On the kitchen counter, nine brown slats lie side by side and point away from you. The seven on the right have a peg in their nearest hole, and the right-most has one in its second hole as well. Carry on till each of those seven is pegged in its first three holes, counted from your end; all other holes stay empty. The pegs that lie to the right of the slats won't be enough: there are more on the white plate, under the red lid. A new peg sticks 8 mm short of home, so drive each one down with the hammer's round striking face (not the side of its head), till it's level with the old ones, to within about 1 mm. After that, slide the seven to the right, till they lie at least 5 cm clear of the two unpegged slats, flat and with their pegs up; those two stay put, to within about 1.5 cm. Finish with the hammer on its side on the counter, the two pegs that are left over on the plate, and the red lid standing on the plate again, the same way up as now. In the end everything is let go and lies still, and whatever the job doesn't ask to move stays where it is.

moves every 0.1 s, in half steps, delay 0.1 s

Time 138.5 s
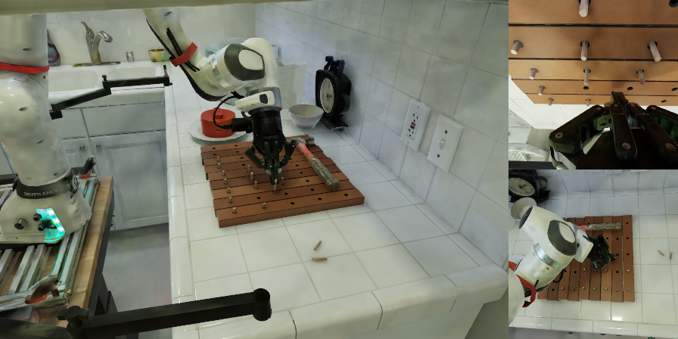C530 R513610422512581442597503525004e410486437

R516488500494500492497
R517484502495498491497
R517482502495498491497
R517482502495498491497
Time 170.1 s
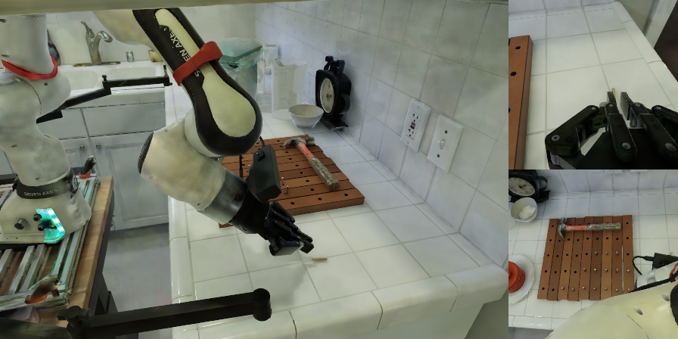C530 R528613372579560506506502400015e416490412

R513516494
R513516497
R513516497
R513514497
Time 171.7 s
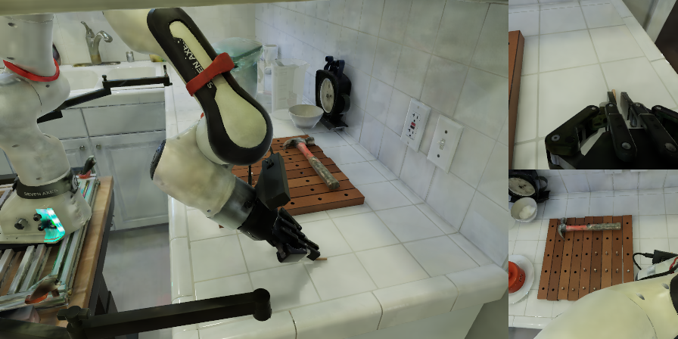C530 R531617371579561504504500400015e420493412

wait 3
R504504502
R508510501
R511512501
R511516501
R513520500
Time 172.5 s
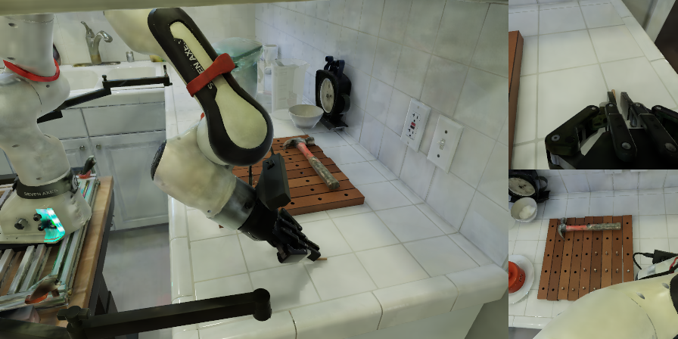C530 R531617371579561503504500400015e421494412

R511518501
R510516500
R508512501
R507508499
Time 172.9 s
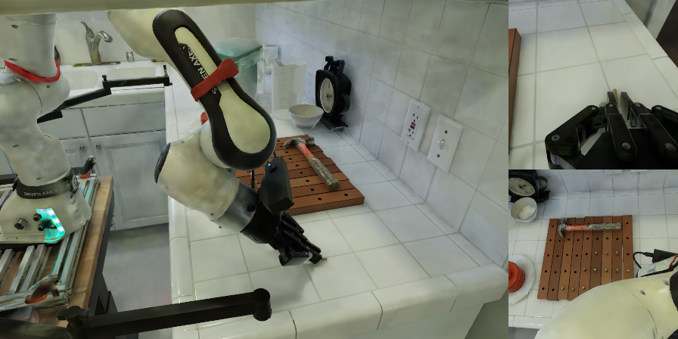C530 R532619371579562503504501400015e422495412

R506504498
R504504499
R504504499
R504504499
R504504499
hold
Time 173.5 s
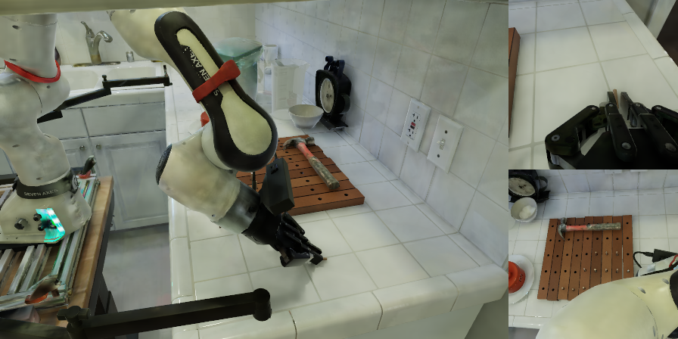C530 R533620371579562503504501400015e423495412

hold
hold
hold
hold
R498502501500500500486
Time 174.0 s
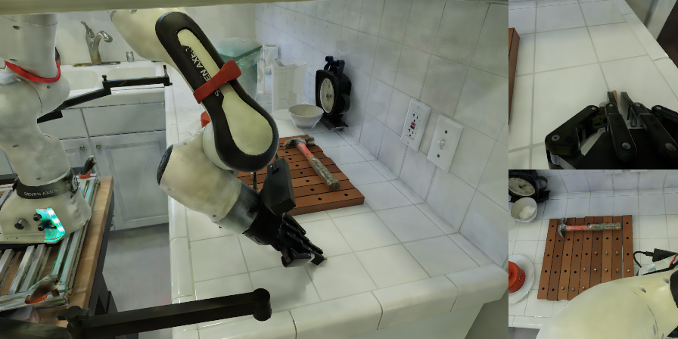C530 R533620371579562503504500400015e423495412

R498502501500500500486
R498502501501500502490
hold
hold
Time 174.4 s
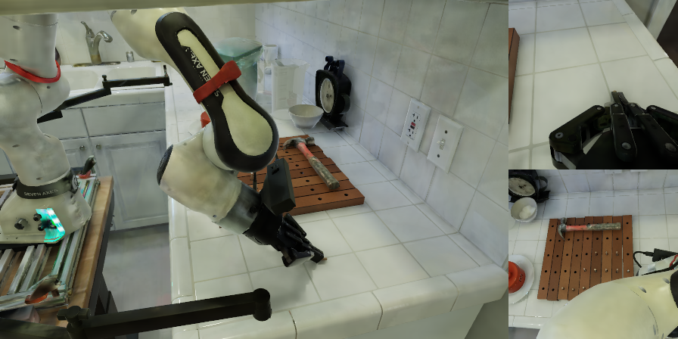C530 R533620371579561503504500400004e423495412

hold
R498490501
R498478501
R497450505495494507497
R493422511489488512497
R489396519481482518497
R487380528475478523497
R483394537470474527497
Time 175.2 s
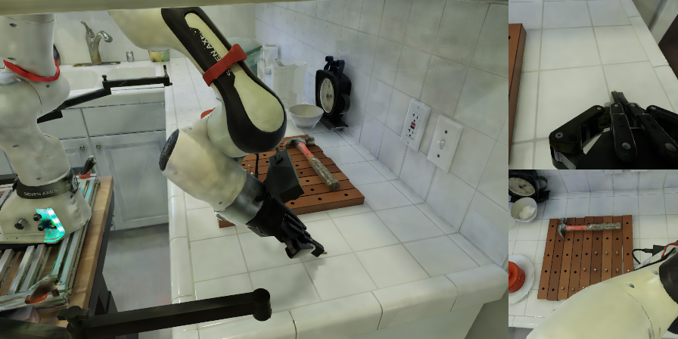C530 R533614372574567505512494401004e421493413

R475416543469472528497
R466446548470472529497
R462468548470472529497
R461476544468474531497
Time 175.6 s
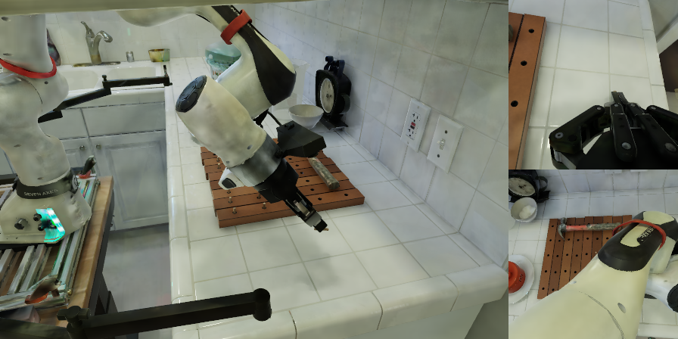C530 R533604376562578504530481407004e415488417

R461478541467474529497
R464476542469474528497
R464474544469472525497
R465474546470472527497
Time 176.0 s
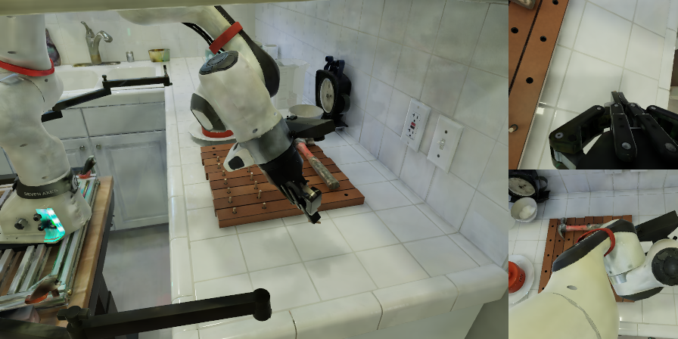C530 R531604382548587498548471417004e412487421

R462476548471472528497
R462476548473472530497
R464478547473472530497
R465478546474472531497
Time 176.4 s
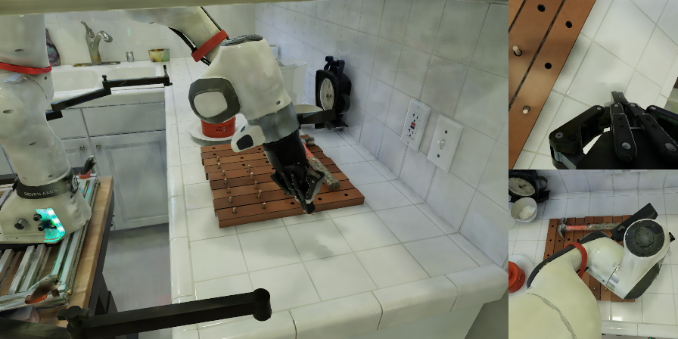C530 R529603388536592488566466433004e410485426

R468478543473472530497
R474476541471474531497
R476474540468474531497
R477474539468472531497
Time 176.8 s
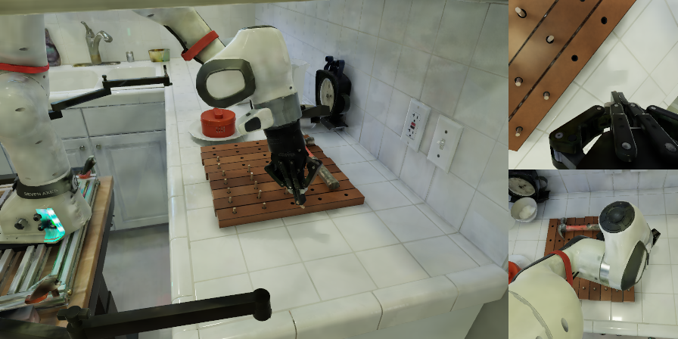C530 R525603394526595480579468448004e409485429

R480476536467472529497
R482478535467472529497
R482482532465472530497
R484484531463472530497
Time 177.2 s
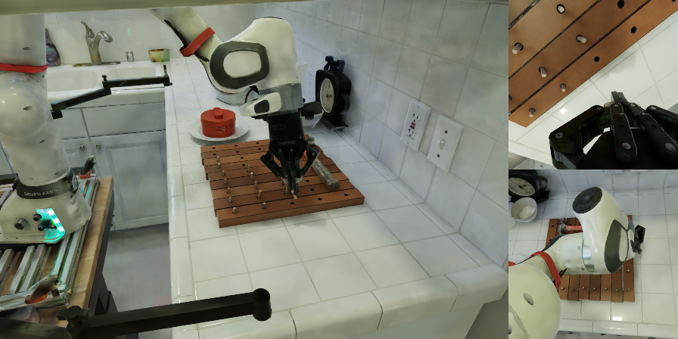C530 R522602402514594467592475469004e409485433

R487486531463470530497
R489486532463470530497
R491486533464468532497
R493498529467470529497
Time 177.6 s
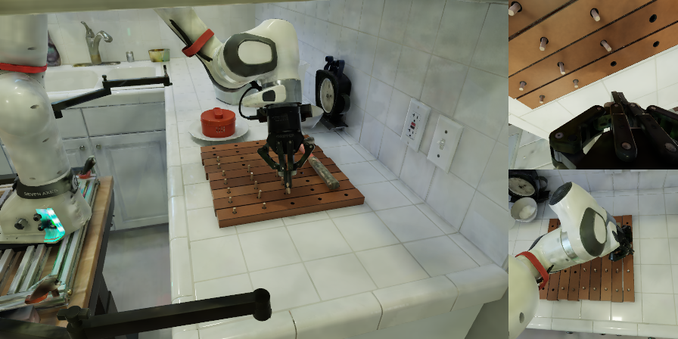C530 R519602408506588453598486486004e410486438

R495506522469474525497
R497506512477480519497
R500508503483486514497
R502504499488490510497
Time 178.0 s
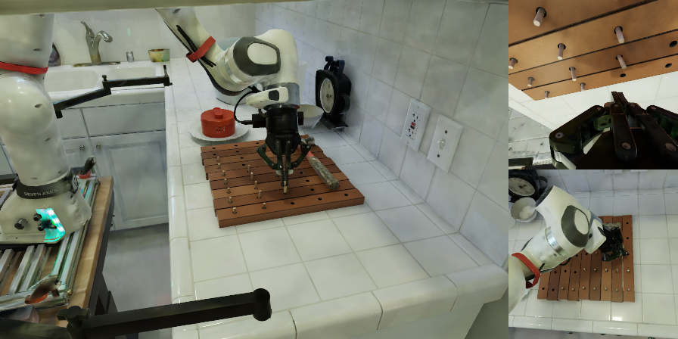C530 R518604412503583444600495498004e413489442

R502502496489492509497
R502500499491492508497
R501496502492492506497
R501496502493494503497
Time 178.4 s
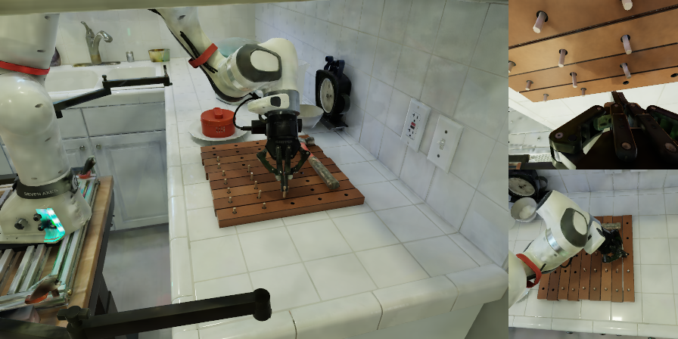C530 R518609412502581441600499501004e415491445

R503496500494494502497
R504496499494496502497
R504494499496496501497
R506490501
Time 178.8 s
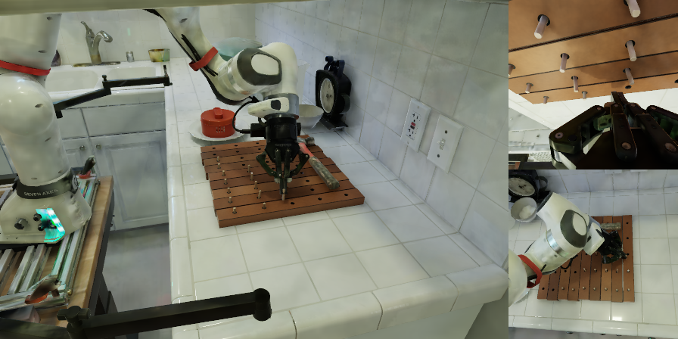C530 R518610412501580440600501502004e416492446

R506486501
R507484502
R507484502
R504486502
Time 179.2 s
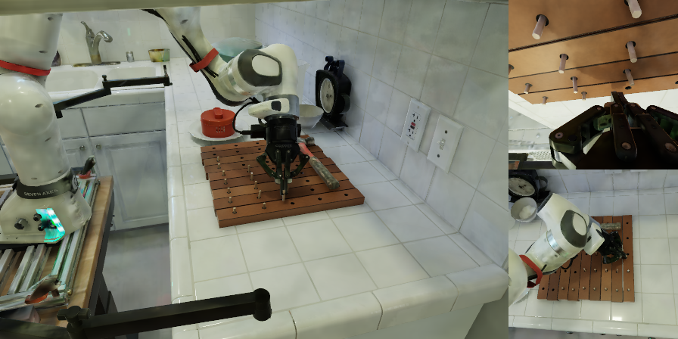C530 R518611412501579439600501503004e416492446

R501490502
R496492501
R494494499
R493494501
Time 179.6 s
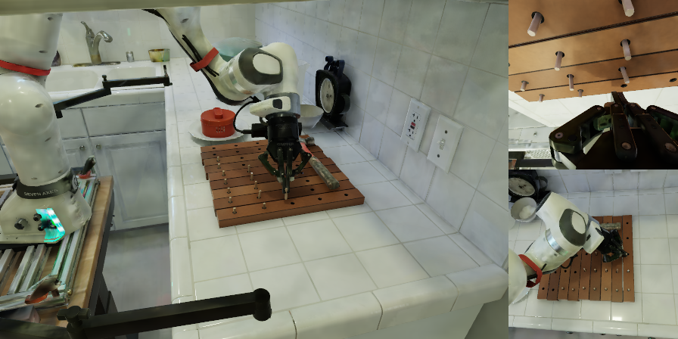C530 R519610412502579438600500504004e416492446

R493496501
R493496501
R496496501
R496498501
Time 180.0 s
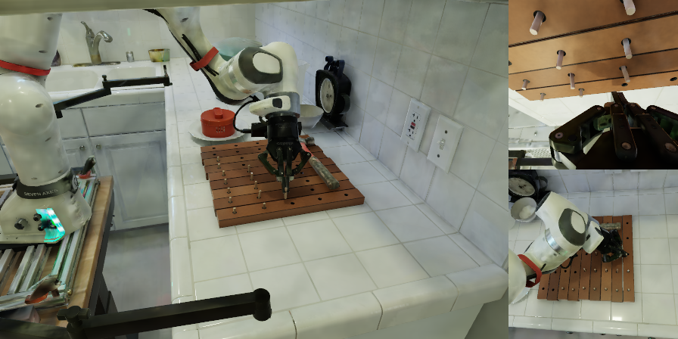C530 R519609412502579438600500504004e416492446

R496500501
R497502500
R497504500
R496504498
R497502500
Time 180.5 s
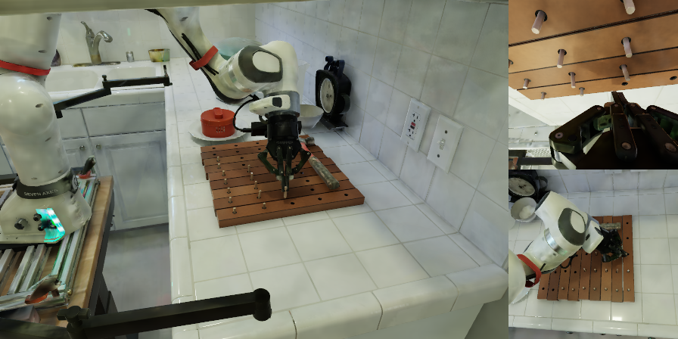C530 R519609412502579438600501504004e416492446

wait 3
R507506499
R513510500
R514512499
R519514498
R523518497
R527520496
R533524496
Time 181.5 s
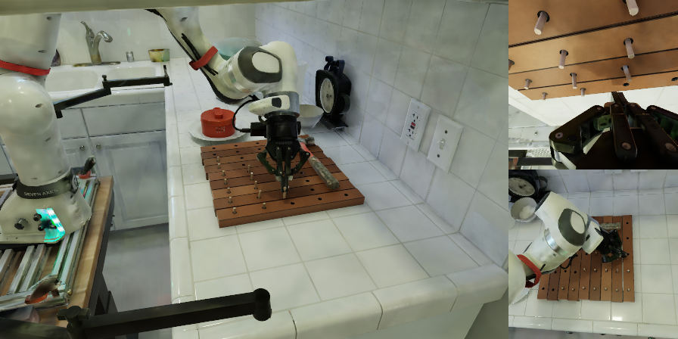C530 R518609412502579438600501504004e416492446

R536524497
R537524498
R536524500
R531522501
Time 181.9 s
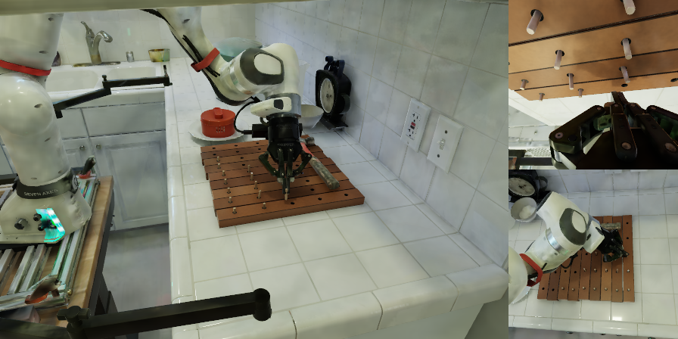C530 R519610412502578438600501504004e417493446

R528520500
R527520502
R525518503
R525518503
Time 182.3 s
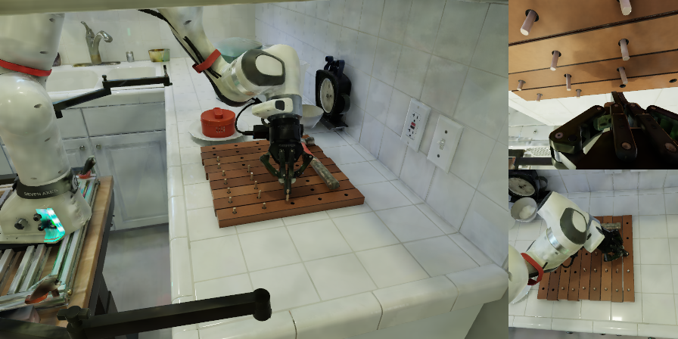C530 R520610412502578437600501504004e418494447

R521518501
R516514500
R508508501
R504502502
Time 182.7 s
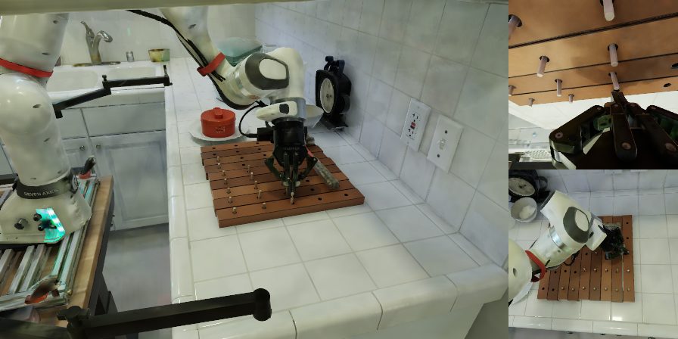C530 R523612412502579438600501504004e420495447

hold
R496496501
R496496501
R496496501
R496496501
R496496501
R496496501
R496496501
R496496501
R494500499
R492504499
R489508499
R486512498
R486512498
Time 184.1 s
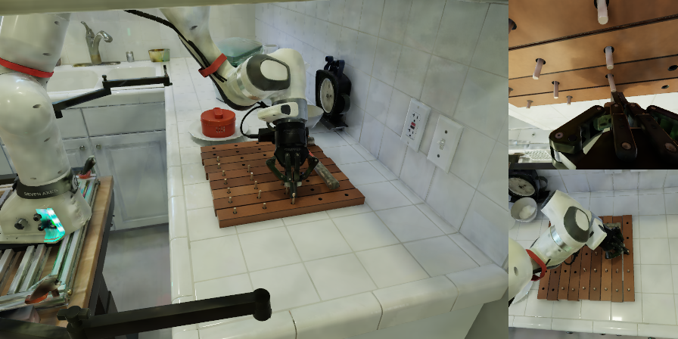C530 R523613412502579438600501504004e421496448

R489510499
R496508501
R504506502
R508506504
R506504501
R504504499
R504504499
R504504499
R504504499
R504504499
R504504499
R503504500
R503504500
R503504500
R503502500
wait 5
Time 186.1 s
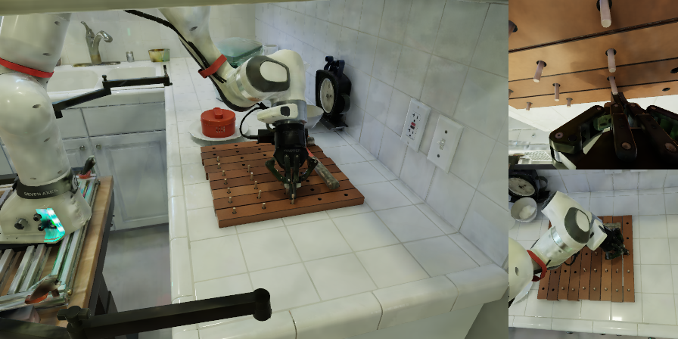C530 R523614412502579439600501504004e421496448

hold
hold
hold
hold
R500500500500500500540
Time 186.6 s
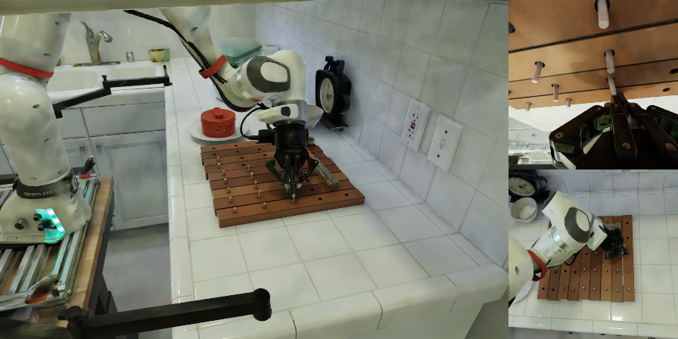C530 R524614412502579438600501504004e421497448

R500500500500500500540
R499500498500500500539
R499500498500500500529
R499486498500500500519
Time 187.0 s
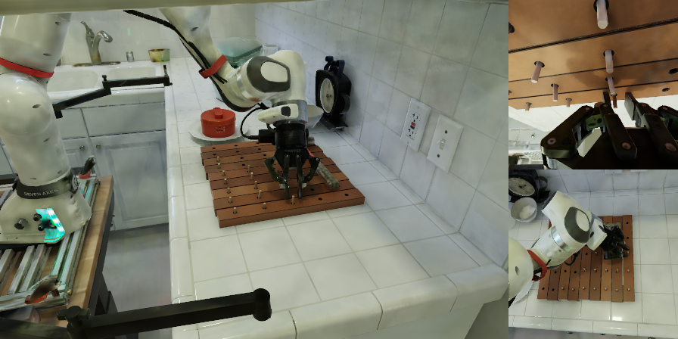C530 R524614412502579438600501504026e421497448

R497474500500500500510
R487444518504500502500
R473418537507498502500
R457412558511498504500
